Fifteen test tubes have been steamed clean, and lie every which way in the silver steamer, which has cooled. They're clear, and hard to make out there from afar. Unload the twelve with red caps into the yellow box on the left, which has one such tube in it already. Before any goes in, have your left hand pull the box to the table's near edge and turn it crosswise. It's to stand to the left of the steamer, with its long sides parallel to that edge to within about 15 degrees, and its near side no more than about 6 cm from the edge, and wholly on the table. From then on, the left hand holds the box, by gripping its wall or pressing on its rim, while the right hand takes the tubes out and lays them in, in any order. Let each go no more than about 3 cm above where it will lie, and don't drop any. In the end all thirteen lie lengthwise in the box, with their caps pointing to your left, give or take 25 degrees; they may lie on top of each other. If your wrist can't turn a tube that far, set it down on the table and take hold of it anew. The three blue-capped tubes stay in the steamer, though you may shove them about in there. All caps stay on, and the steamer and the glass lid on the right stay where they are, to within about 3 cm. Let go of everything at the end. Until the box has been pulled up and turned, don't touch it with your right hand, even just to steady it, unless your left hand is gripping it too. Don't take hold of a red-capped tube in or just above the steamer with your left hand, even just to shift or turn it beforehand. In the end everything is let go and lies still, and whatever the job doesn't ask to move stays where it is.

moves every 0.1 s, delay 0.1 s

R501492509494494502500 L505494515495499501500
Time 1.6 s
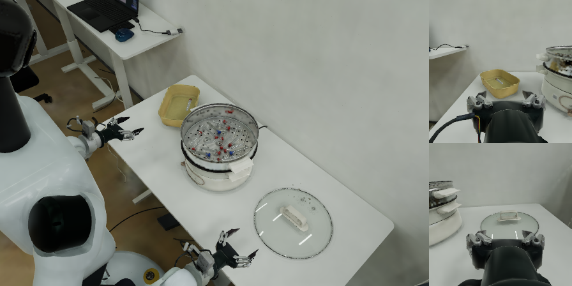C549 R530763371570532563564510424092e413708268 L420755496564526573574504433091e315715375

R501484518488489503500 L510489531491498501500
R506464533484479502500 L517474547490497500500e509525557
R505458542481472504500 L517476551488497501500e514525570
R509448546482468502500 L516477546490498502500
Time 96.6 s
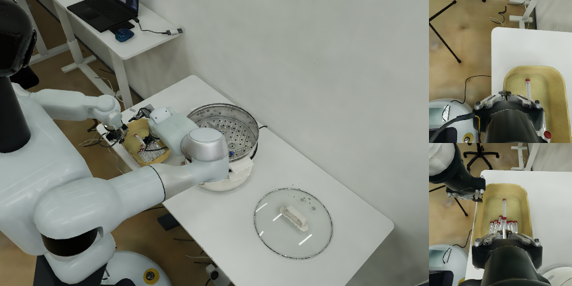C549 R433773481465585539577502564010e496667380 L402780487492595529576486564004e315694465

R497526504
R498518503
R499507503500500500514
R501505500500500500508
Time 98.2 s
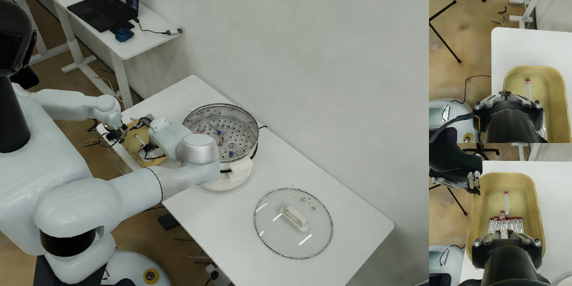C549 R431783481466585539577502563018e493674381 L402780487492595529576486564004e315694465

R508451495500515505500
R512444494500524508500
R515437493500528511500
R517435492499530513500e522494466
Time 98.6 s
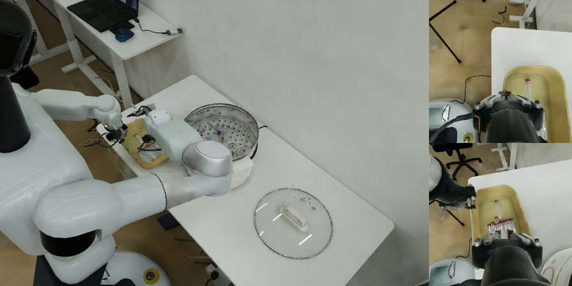C549 R436764479471584547591509541018e500672372 L402780487492595529576486564004e315694465

R525435493498531511513e518487473
R531435495497530509513
R538440495496530508509
R545445495494531507500
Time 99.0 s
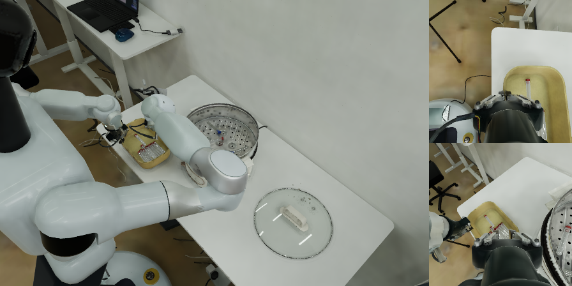C549 R447740475481583553597525496028e507668361 L402780487492595529576486564004e315694465

R555460493492532504500e510466494
R562470492492533502500e508469497
R568493489491534498493
R567510489490535496493
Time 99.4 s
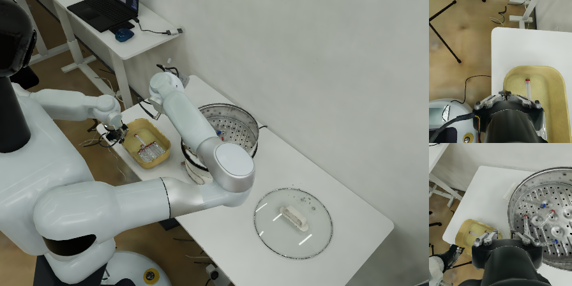C549 R469727471501588547582526448029e510660359 L402780487492595529576486564004e315694465

R559526489490535494495
R553534491491535492500
R535535493493527493500
R522532496495520494500
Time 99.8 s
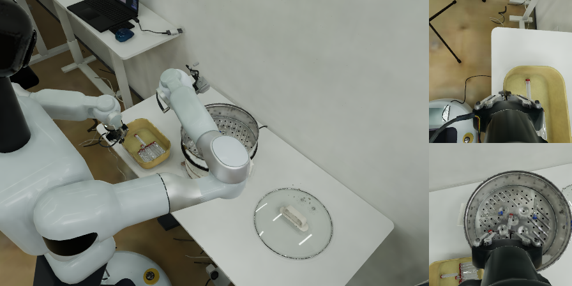C549 R494736466529591528547512412024e507660365 L402780487492595529576486564004e315694465

R509518498497510497500
R500508499e497496507
R498502500e500494503
hold
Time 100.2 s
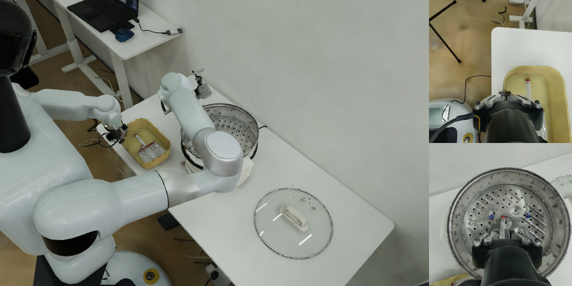C549 R498742465536591520535507407024e505662370 L402780487492595529576486564004e315694465

hold
hold
R502512502
R505524504
R504527502
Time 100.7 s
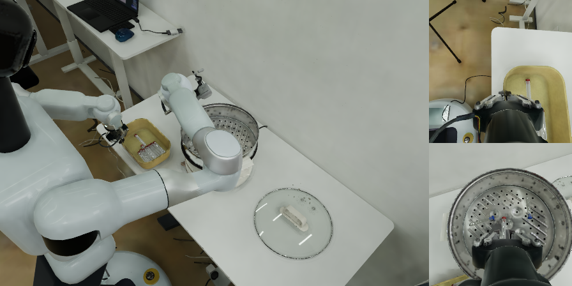C549 R499745466536591521535508407024e504662370 L402780487492595529576486564004e315694465

R502522500
R501515501e498500503
R501512500e499497503
R501506500499499499491
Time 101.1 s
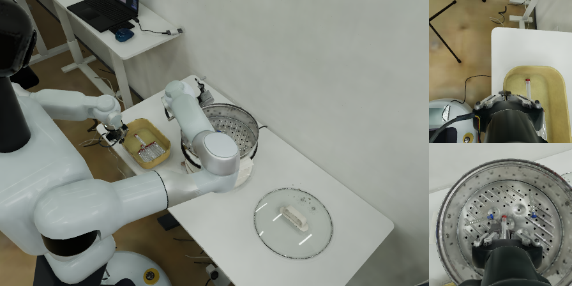C549 R500752467536591521535507407024e503664371 L402780487492595529576486564004e315694465

R501504500500499499491
R500502501500500500493
hold
R500500499500500500485
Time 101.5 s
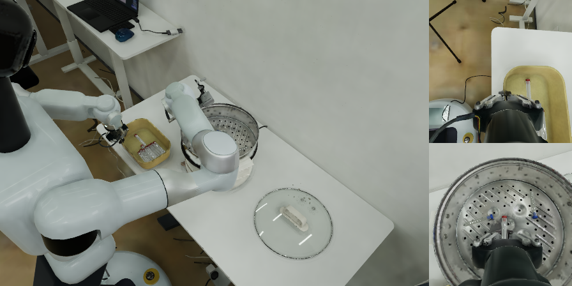C549 R500753467537591521536507407015e503664372 L402780487492595529576486564004e315694465

R499499499500500500486
R499500499500500500492
R500500500500500500492
R500500500500500500492
